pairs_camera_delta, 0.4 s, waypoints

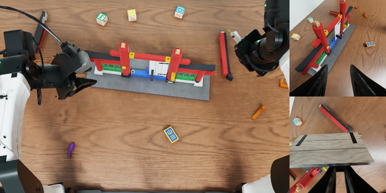R 270 -106 748, -9 0 100, 64 77 5, 16. L -149 -56 730, 73 -7 68, 37 88 -31, 41. Camera 885, 1 -33 -94

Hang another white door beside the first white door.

R: position x=-102 y=+115 z=-4 rotation rx=+0.6 ry=-30.1 rz=-12.8 grip=-15 | L: position x=+119 y=+13 z=+20 rotation rx=-0.2 ry=+5.1 rz=+30.6 grip=+1
